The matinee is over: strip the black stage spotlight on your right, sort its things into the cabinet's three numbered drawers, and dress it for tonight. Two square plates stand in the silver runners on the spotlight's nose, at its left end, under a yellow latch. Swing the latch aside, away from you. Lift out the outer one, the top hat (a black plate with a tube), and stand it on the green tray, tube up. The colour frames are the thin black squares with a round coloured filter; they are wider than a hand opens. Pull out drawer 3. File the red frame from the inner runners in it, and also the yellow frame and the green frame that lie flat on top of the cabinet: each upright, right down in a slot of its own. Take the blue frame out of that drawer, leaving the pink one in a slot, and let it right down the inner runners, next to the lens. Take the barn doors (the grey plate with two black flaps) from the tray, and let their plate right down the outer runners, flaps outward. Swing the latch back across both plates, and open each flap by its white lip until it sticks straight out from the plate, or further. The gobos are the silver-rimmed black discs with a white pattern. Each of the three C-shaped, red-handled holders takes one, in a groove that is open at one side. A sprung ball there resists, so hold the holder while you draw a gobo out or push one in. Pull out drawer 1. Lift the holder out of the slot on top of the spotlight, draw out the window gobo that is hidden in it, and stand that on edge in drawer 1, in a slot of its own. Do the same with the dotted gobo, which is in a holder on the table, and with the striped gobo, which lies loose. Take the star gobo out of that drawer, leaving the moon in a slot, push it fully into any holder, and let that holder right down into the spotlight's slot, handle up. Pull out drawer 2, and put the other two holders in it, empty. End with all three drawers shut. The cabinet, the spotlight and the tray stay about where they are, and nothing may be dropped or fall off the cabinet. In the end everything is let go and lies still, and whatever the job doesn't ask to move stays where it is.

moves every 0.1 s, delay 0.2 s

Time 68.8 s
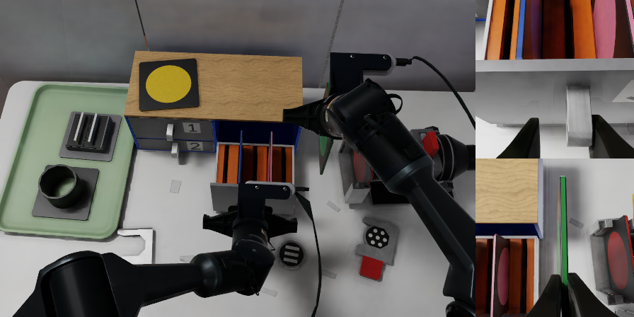C564 R531670352503586551600499495004 L504714333502571570600500497029

R482504500 L504487495
R493500501 L504479486
R497498502 L504475480501500498500
R499498502 L504476478
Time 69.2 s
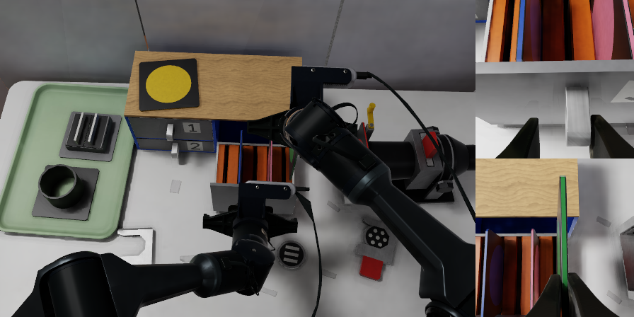C564 R522673351503585552600499495004 L504711331502571570600500497029

R498498501 L501484486
R498499501 L499491494
R499499501 L489490508501503503500
L480485519502505505500
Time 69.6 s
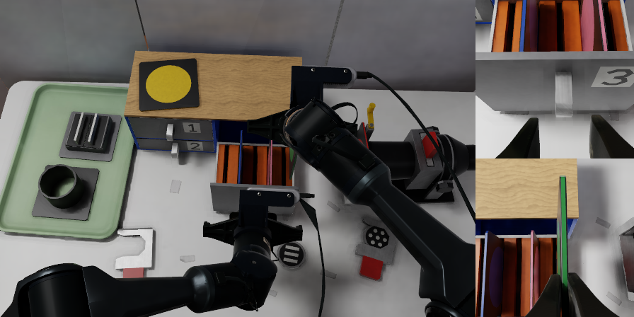C564 R522673352503585553600499495004 L505705326503571571600499497029

L466482535501508508494
L456482546499510510494
L455488556497511510492
L458495559495511509495
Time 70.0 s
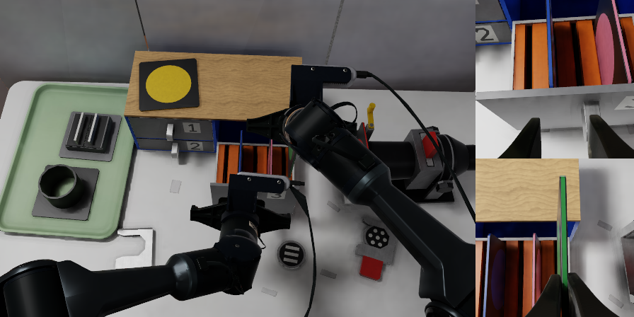C564 R522673352503584554600500495004 L496699336503570571599505491024

L467498563495509505494
L475496567496508502500
L480494570496507500494
L482493571496507499495
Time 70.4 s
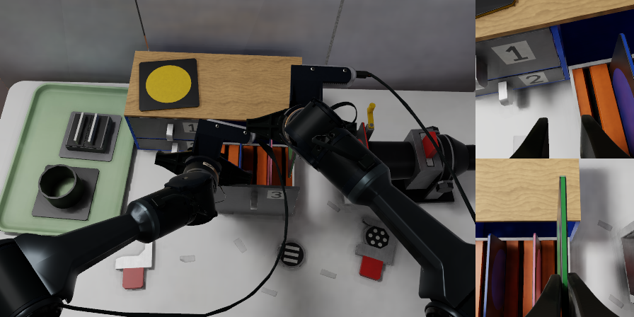C564 R522673352503584554600500495004 L482697356502574567598513482017

L482490571498509497494
L482489571499510495500
L480491571502511493500
L479494572503511491500
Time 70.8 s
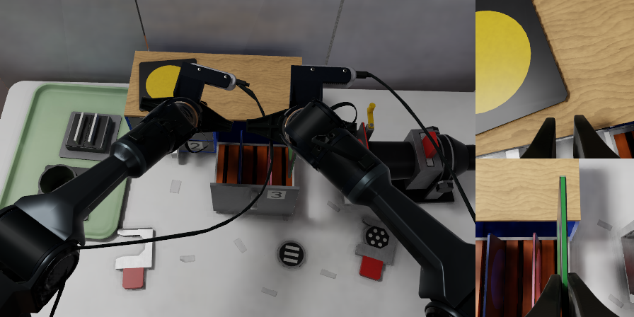C564 R522673352503584553600499495004 L475694380508577563596510475008

L477502569505511491500
L478508567507510492500
L483511551506508494492
L488510537505506495492
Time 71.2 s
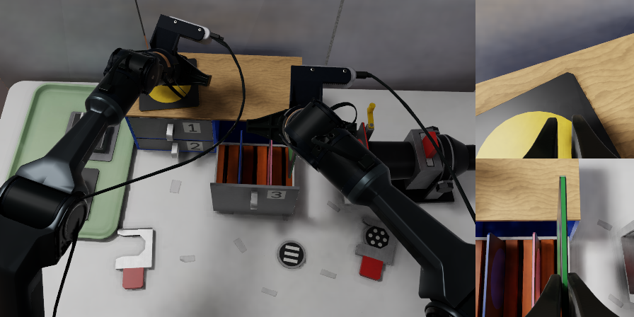C564 R522673352503584553600499495004 L468693403524573564593502464008

L495506520503503497500
L500501510503502498500
L501499505
L500499504
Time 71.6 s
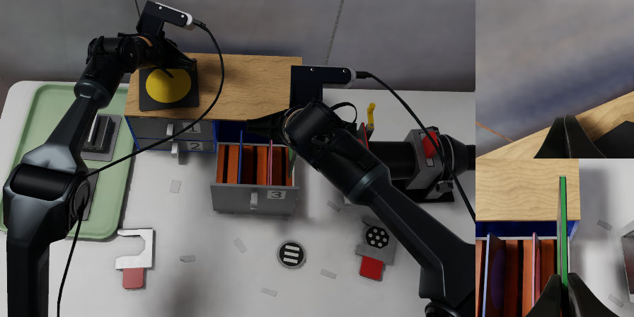C564 R522673352503584553600499495004 L465697412529570565591499459000

L500499504
L499499504
L499499504
L499499503
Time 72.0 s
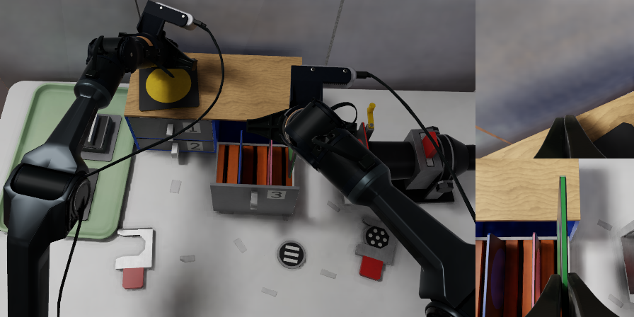C564 R522673352503584553600499495004 L465697412530570565591499459000

hold
hold
hold
hold
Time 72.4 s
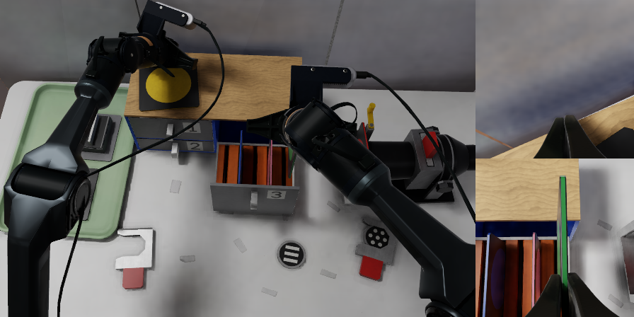C564 R522673352503584553600499495004 L466697413530569566591499459000

R499501499501500500497
R498502497503500500497
R498510499
R498517501501500500497
R499531504498500500497
R499541506497500500497
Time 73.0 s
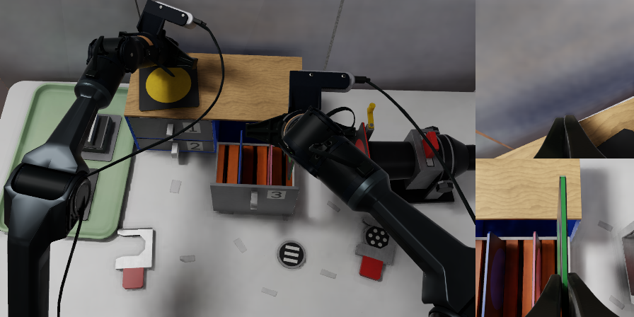C564 R522675351503583555600499496004 L466696413530569566591499459000

R499549506496501500497
R500553505495501500497
R501543503496501500497
R501532501
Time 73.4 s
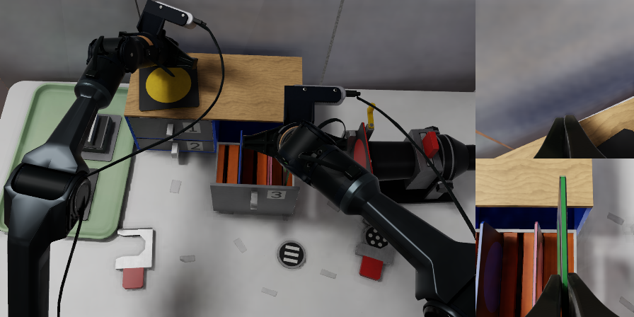C564 R520688352502585553600500497004 L466696413530569566591499459000

R502518502
R502509502
R502505502
R503505502
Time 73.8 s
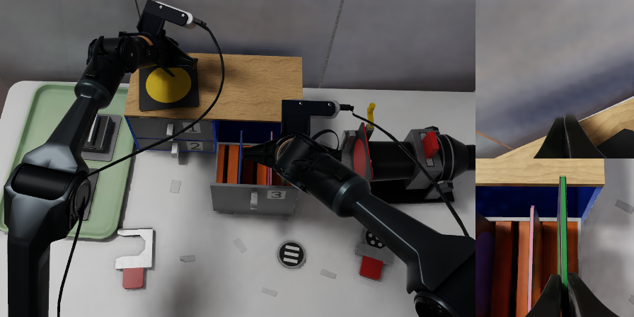C564 R520695351501586551600500497004 L466696413530569566591499459000

R503505502
R503505502
R502505501
R501503501
hold
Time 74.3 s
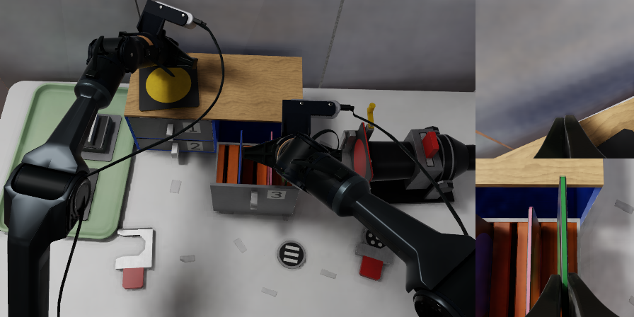C564 R521696352502586551600500496004 L466696413530569566591499459000

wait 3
R501502500
R502505500500501499497
R502506500
R501508499
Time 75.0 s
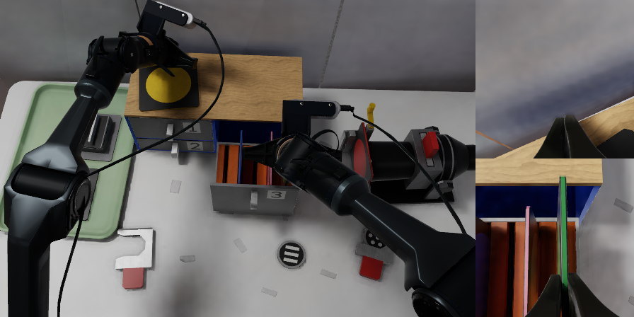C564 R521697352503586551600500496004 L466696413530569566591499459000

R500509499
R499510499
R499510499
R500510499
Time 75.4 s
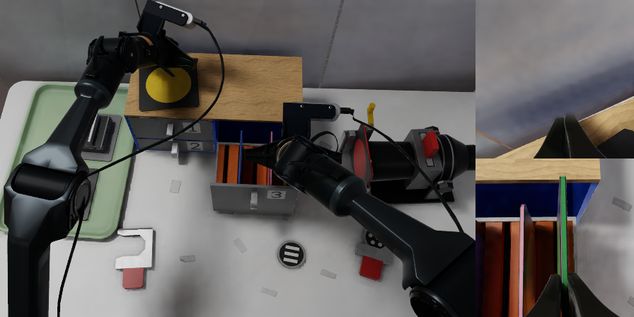C564 R521699352504586551600499495004 L466696413530569566591499459000

R500510499
R500510499
R500510499
R500508499
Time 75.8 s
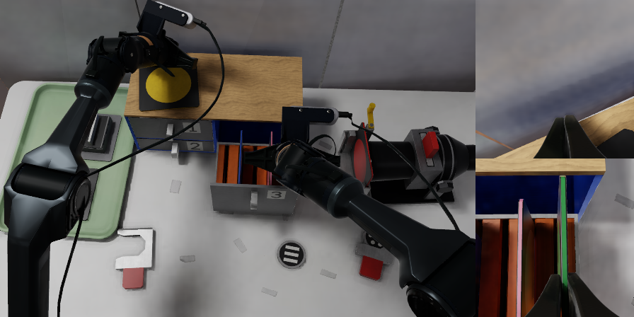C564 R521702352504586551600499495004 L466696413530569566591499459000

R500508499
R500509499
R500510499
R500510499
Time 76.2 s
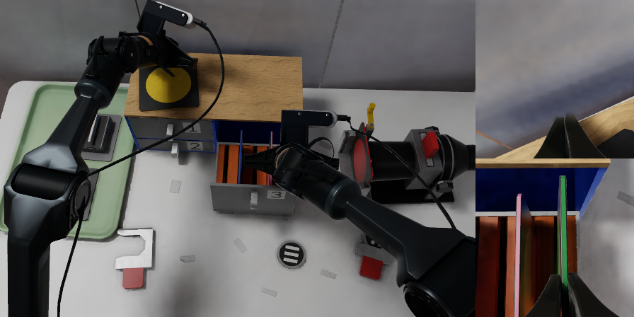C564 R521705352503586551600499495004 L466696413530569566591499459000

R500510499
R500510499
R501510499
R501510499
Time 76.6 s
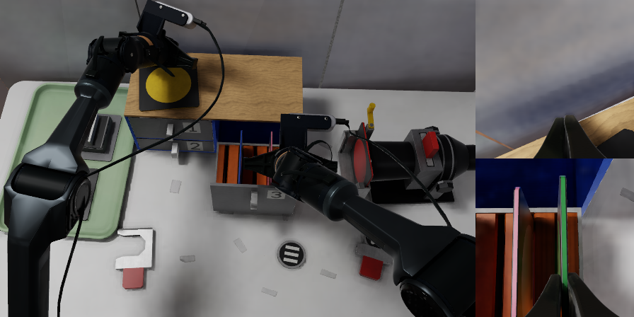C564 R521708352504586551600499495004 L466696413530569566591499459000

R501508500
R501505500
R501503499
R501502498
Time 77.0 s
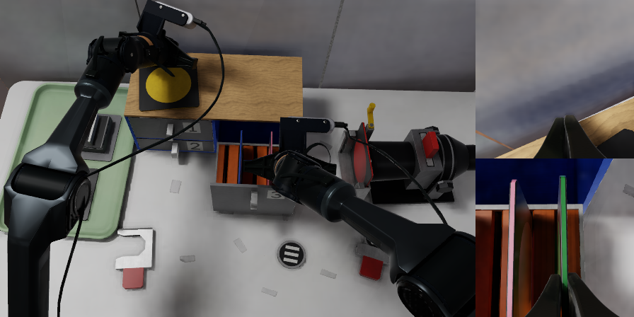C564 R521710352503586551600499495004 L466696413530569566591499459000

R501502498
R501502498
R501502498
R501502498
R501502498
R501502499
R500502499
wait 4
R500501499499500500514
R501501499499500500513
R500501499500500500509
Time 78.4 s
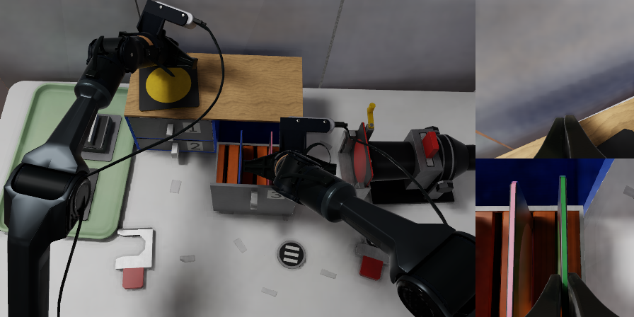C564 R521710352503586551600499495006 L466696413530569566591499459000

R500498501
R499497502
R499496502
R499484500
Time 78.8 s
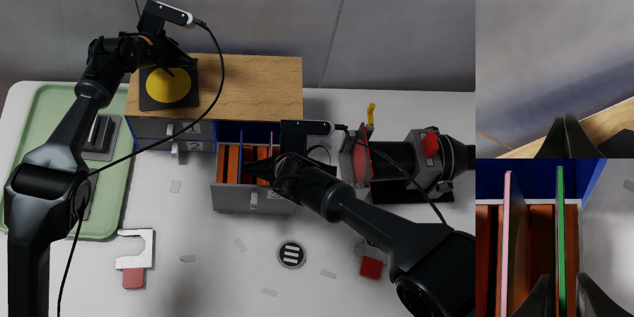C564 R522711351504586550600499495015 L466696413530569566591499459000

R499471499
R499459498
R499453498
R501464498
R503476499
R523486502499497501500
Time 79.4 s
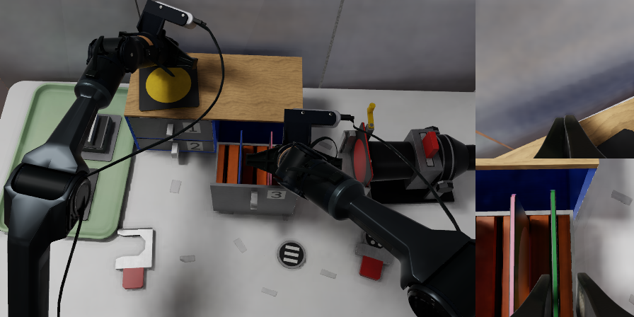C564 R523700351505586551600498494015 L466696413530569566591499459000

R541489506497496501500
R562490509498495500500
R571492510499494501500
R571493509501493501500
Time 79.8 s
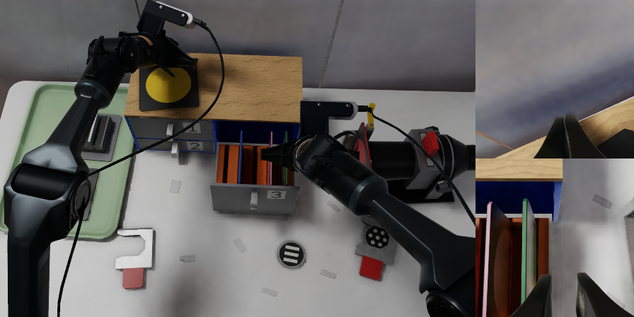C564 R534697352504588548600498496015 L466696413530569566591499459000

R567493509503493501500
R547498507503494500500
R529503505504496500500
R511506504503497501500
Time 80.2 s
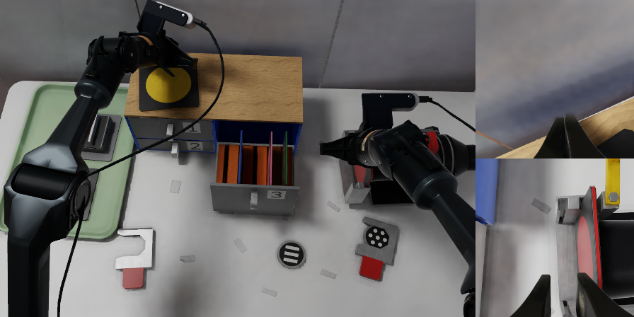C564 R558696354501589547600498501015 L466696413530569566591499459000

R503506503503498501500
R500502503503499501500
R499500503
R499499503
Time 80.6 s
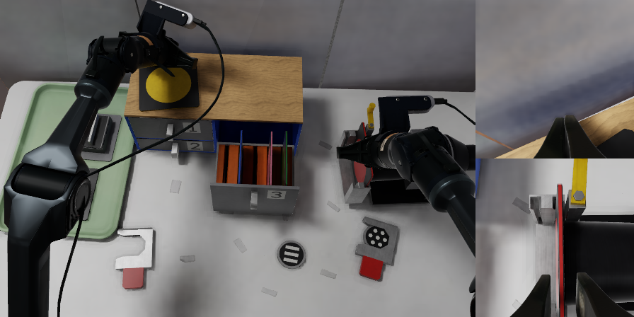C564 R561699354500588548600499504015 L466696413530569566591499459000

R499498503
R500498503
R500498503
R500498502
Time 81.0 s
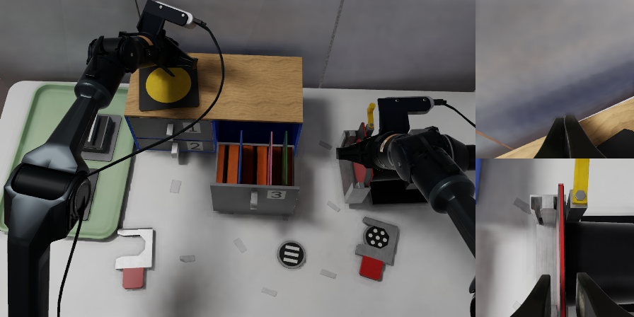C564 R560699354499588548600499504015 L466696413530569566591499459000

hold
hold
hold
R500506500
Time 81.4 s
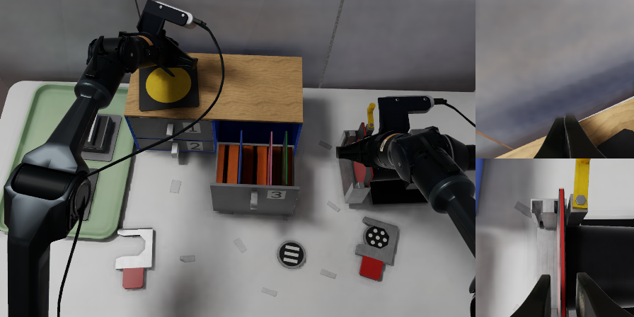C564 R560699355499587549600499504015 L466696413530569566591499459000

R500512500
R500518500
R501523501
R501520501
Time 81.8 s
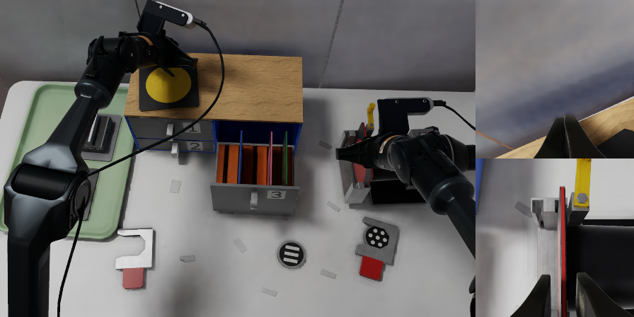C564 R560701355498587550600499504015 L466696413530569566591499459000

R501516501
R501509501
R501505501
R501502501
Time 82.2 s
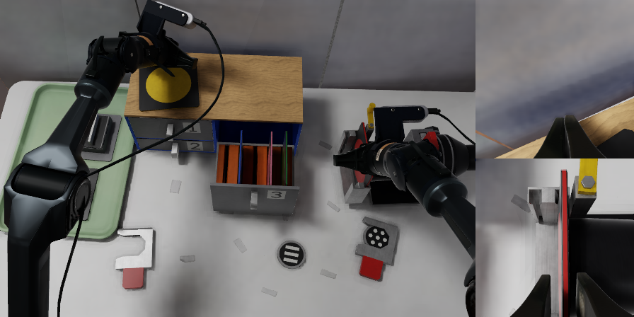C564 R560707355498587549600499504015 L466696413530569566591499459000

R501502500
R501502500
hold
hold
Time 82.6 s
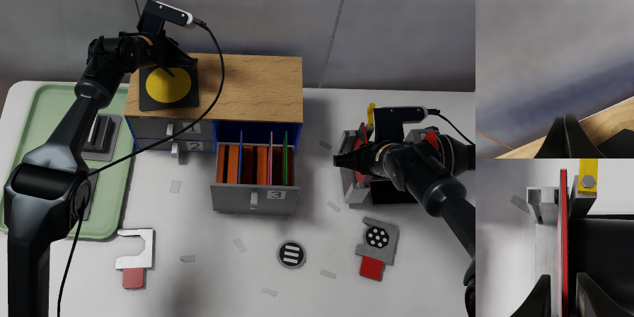C564 R561707355499587549600499504015 L466696413530569566591499459000

hold
R500500500500500500485
R500500500500500500485
R500500500500500500495
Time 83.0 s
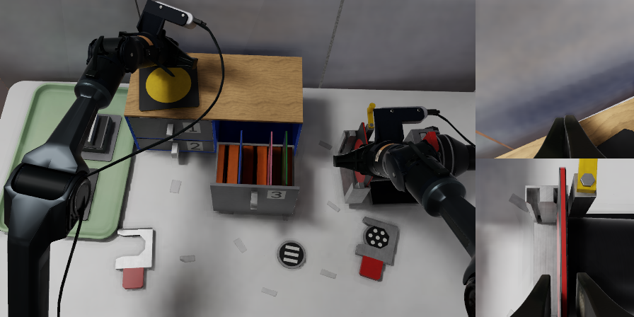C564 R561707355499587549600499504005 L466696413530569566591499459000

hold
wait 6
R500485500
R500470500
R500452499
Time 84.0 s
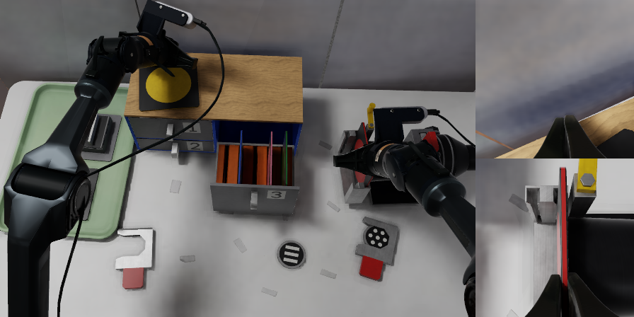C564 R561707355499587549600499504004 L466696413530569566591499459000

R500438499
R500434498
R500436498
R498452498
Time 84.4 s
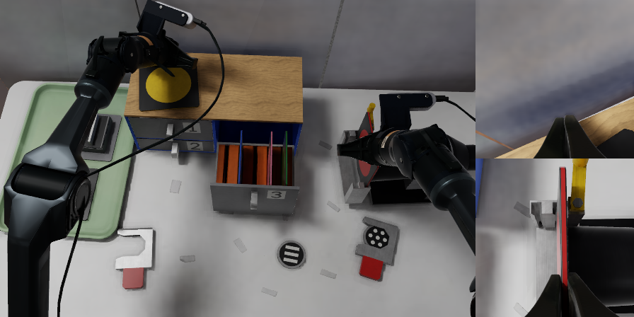C564 R561693355499588548600499503004 L466696413530569566591499459000

R496466497
R477476494502500500497
R459479491504501499497
R438476488507503499497
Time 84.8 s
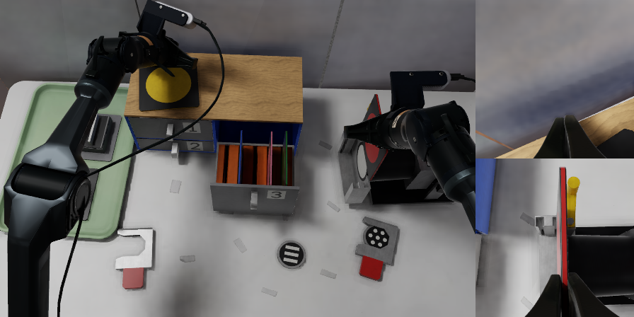C564 R560682355500588548600499503004 L466696413530569566591499459000

R427473487509504500497
R423473486511505501497
R423476485512505501497
R424482483513505501497
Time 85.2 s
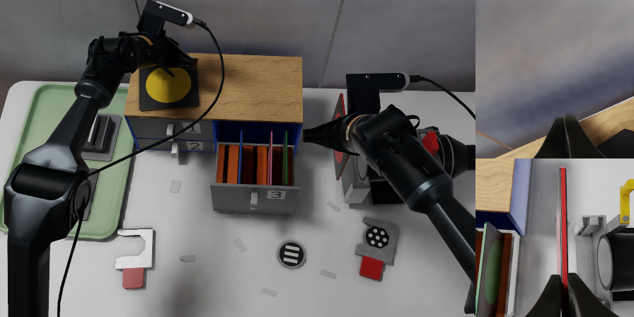C564 R537676351502584554600497501004 L466696413530569566591499459000

R426485482514505502497
R442488485512504502497
R459489489510504502497
R479490494506503501497
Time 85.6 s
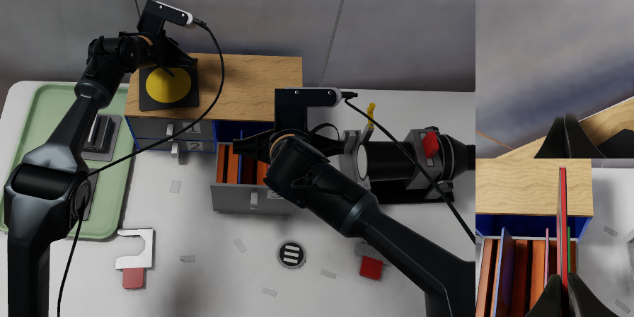C564 R511673345503576565600498497004 L466696413530569566591499459000

R493491499503502501497
R500492500
R501493500
R501494500
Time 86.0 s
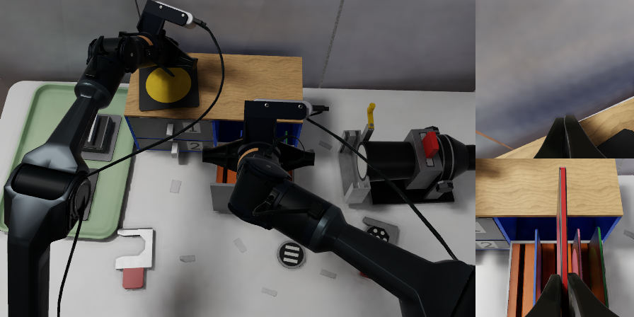C564 R506672344504573568600499495004 L466696413530569566591499459000

R501494500
R501494500
R501495500
R501496500
R501498500
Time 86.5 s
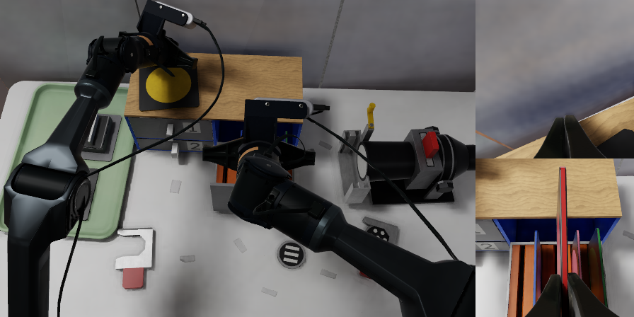C564 R506671344504573568600499495004 L466696413530569566591499459000

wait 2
R499500501
R498502503
R498511508497499500497
R498521512494499500497
R498536516489499500497
R496549518486499501497
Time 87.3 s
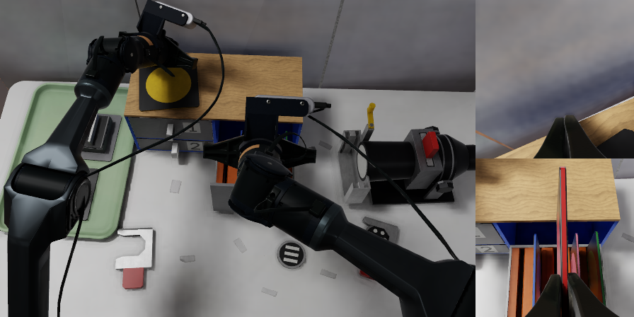C564 R507672346505574567600499494004 L466696413530569566591499459000

R495554515484499501497
R494556511484499501497
R494545505488498502497
R494534501492498502497
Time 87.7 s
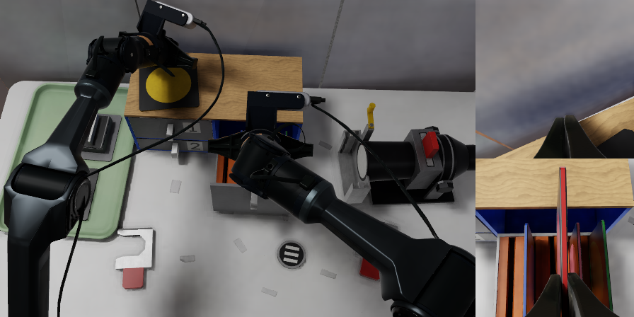C564 R508687351506583555600497494004 L466696413530569566591499459000

R494520499496499502497
R496514498
R498512497
R498511497
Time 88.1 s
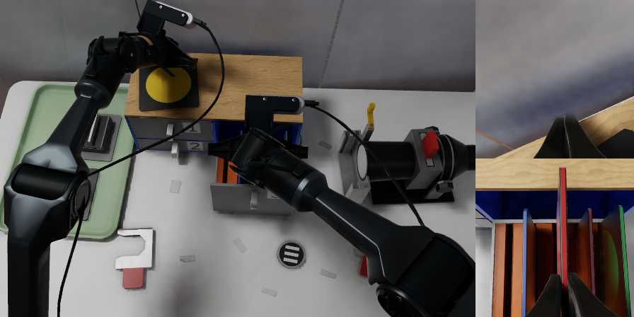C564 R507693352504586551600498495004 L466696413530569566591499459000

R498511497
R498510498
R498509498
R499506498
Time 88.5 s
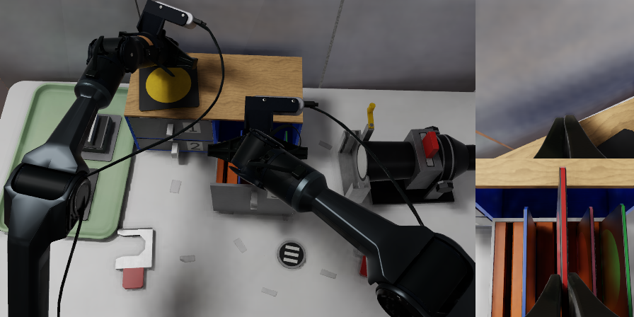C564 R506694351504586550600498496004 L466696413530569566591499459000

R500503499
hold
hold
hold
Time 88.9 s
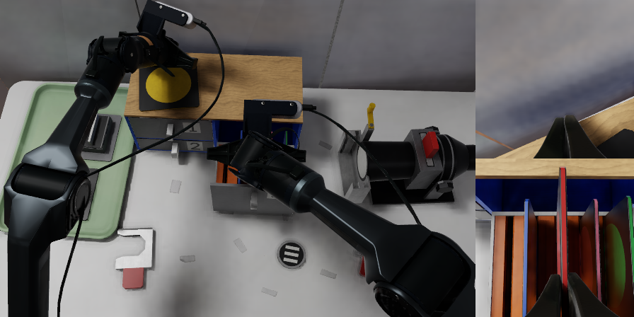C564 R506696351504587549600498496004 L466696413530569566591499459000

R500502500
R500505500
R500506500
R500508500
R501508501
R501508501
R501508501
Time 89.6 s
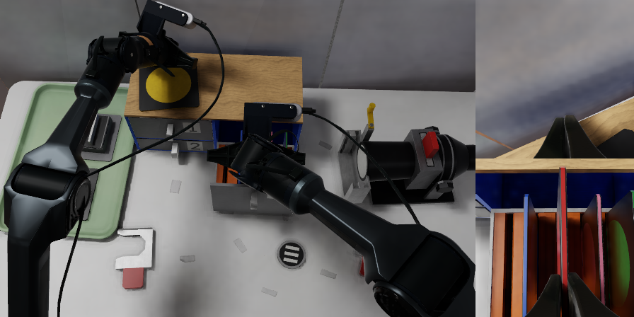C564 R506698350503587549600499495004 L466696413530569566591499459000

R501508502
R500509502
R500509502
R500508502
